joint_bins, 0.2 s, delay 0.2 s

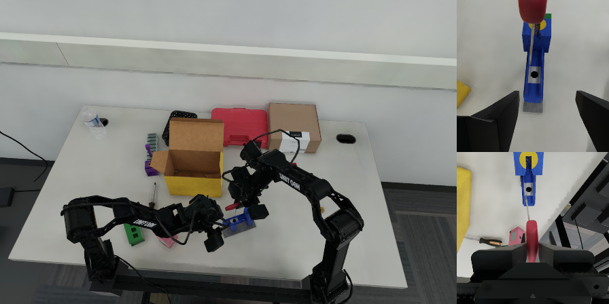R joints 37 108 75 -54 -30 -77, 230 -58 259, -26 43 -86, -90 -43 6, 14. L joints -61 102 34 20 1 0, 188 0 188, 33 -60 -73, -88 -48 0, 49. Camera -138 -41 1136, 55 3 -84, 9 -100 2

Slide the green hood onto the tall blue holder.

129 128 127 130 128 129 0 128 128 128 128 128 128 160
